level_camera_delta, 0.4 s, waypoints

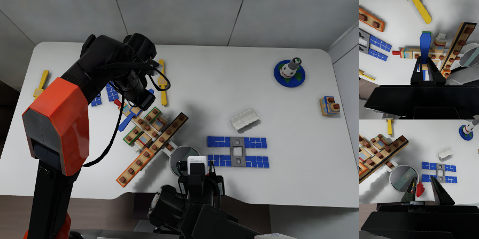R 66 567 60, 17 66 73, 97 -25 0, 32. L -117 571 242, 6 100 4, 80 -2 -60, 13. Camera 690, 0 95 32, 100 0 0

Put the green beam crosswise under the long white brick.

R500500499500500500501 L481536503496508505487
